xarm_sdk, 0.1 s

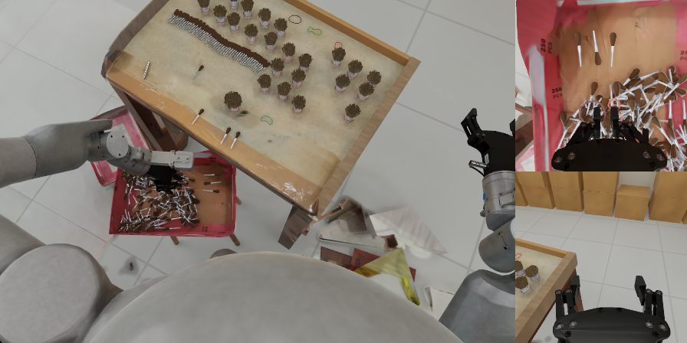R 568 -231 199, 95 15 -27, 16 -99 1, 69. L 278 362 -137, 16 -39 -91, -92 -38 0, 13. Camera 114 41 791, 29 13 -95, 42 -91 0
right.set_servo_cartesian([567.6, -231.0, 198.8, 178.6, -74.4, 10.6])
right.set_gripper_position(850)
left.set_servo_cartesian([278.3, 362.4, -136.7, 179.7, -24.7, -67.2])
left.set_gripper_position(158)

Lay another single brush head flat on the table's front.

left.set_servo_cartesian([281.6, 352.2, -120.5, 179.9, -27.1, -67.7])
left.set_gripper_position(159)
